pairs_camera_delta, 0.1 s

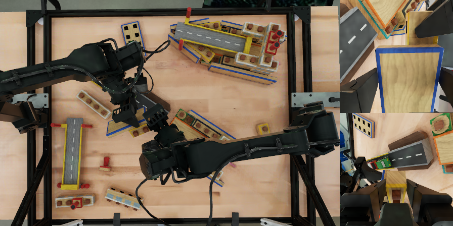R -42 24 701, -46 -41 79, 38 71 59, 31. L -100 11 704, 38 72 59, 12 59 -80, 63. Camera 851, 0 -2 -100

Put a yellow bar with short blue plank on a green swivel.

R: position x=+0 y=-1 z=-3 rotation rx=+0.0 ry=-0.5 rz=+0.0 grip=-31 | L: position x=+0 y=+0 z=+0 rotation rx=+0.0 ry=-0.2 rz=+0.0 grip=-41
